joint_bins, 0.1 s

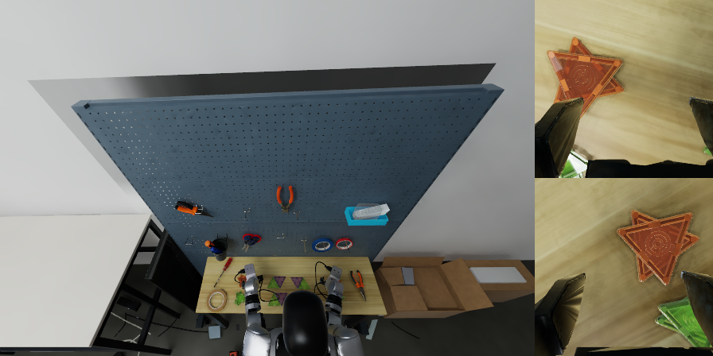R joints -38 2 -33 16 7 66 -23, 294 -205 48, 38 -17 -91, -46 -89 -3, 74. L joints -32 9 20 22 -14 59 15, 300 215 46, 39 14 -91, 30 -96 -2, 81. Camera -51 79 1237, 69 5 -73, 3 -100 -4

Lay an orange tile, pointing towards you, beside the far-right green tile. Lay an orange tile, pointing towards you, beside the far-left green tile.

120 126 120 141 128 121 123 234 123 130 135 139 127 124 131 255
